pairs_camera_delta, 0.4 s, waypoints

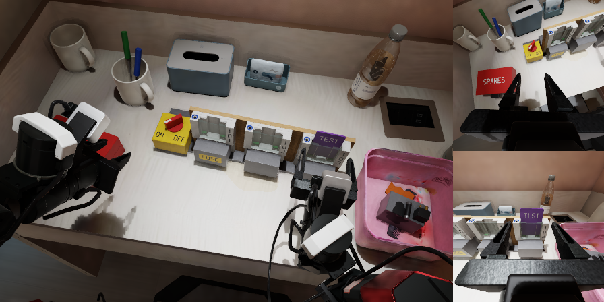R 184 17 612, 24 -85 48, 97 20 -12, 75. L -189 -2 570, 29 -32 90, 88 47 -11, 41. Camera 692, 0 -51 -86

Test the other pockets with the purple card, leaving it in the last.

done
